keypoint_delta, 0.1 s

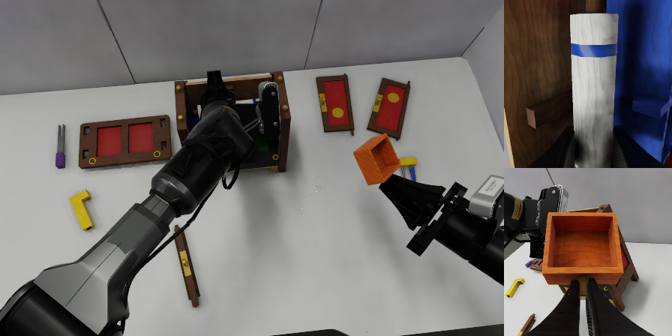R 198 497 174, -73 18 66, 67 40 63, 4. L -53 577 340, -9 77 64, 10 64 -76, 25. Camera 760, 0 93 37, 100 -1 0

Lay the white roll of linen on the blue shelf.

R500500500503502503497499497 L500502500498483520503515482
